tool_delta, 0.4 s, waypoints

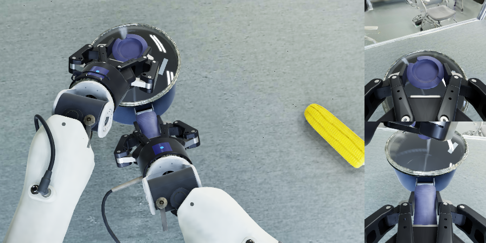R -57 830 420, -23 59 78, 96 0 28, 37. L -88 762 532, 25 46 85, 96 0 -29, 62. Camera 974, 0 89 46, 100 0 0

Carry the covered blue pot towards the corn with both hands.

R450546445494500505463 L476586475494500504494
